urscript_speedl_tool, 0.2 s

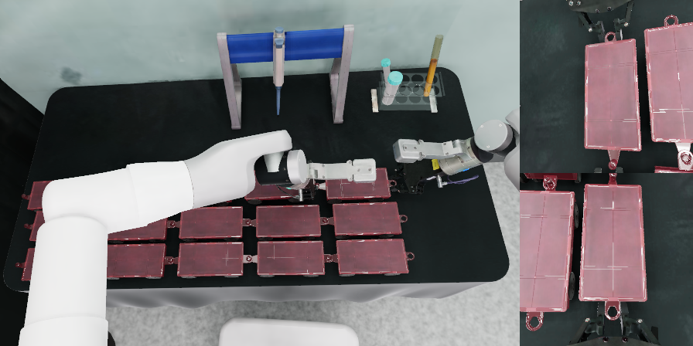R 267 849 333, -57 82 0, -1 -1 100, 18. L 69 826 331, 31 91 27, 2 27 -96, 18. Camera 886, -6 92 40, 100 7 0

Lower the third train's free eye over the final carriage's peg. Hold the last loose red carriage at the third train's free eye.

speedl(in_tool([0.000, 0.000, 0.000, 0.00, 0.00, 0.00]), a=5) # right
rq_move(255) # right
speedl(in_tool([0.017, 0.004, 0.005, 0.00, 0.00, 0.00]), a=5) # left
rq_move(255) # left
